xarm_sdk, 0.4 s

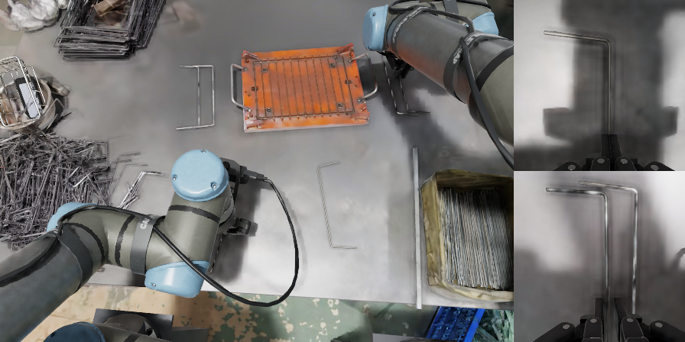R 710 -299 19, 1 1 -100, -14 99 1, 13. L 263 115 11, 3 -1 -100, -19 -98 0, 3. Camera 78 4 750, 40 6 -91, 8 -100 -3
right.set_servo_cartesian([710.4, -298.7, 18.6, 179.3, 0.6, -171.9])
right.set_gripper_position(129)
left.set_servo_cartesian([262.9, 115.1, 11.2, -180.0, -1.6, -11.1])
left.set_gripper_position(27)

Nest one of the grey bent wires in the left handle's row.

right.set_servo_cartesian([698.0, -290.8, 100.6, 179.3, 0.6, -171.9])
right.set_gripper_position(212)
left.set_servo_cartesian([280.1, 119.8, 96.4, -180.0, -1.6, -10.5])
left.set_gripper_position(0)
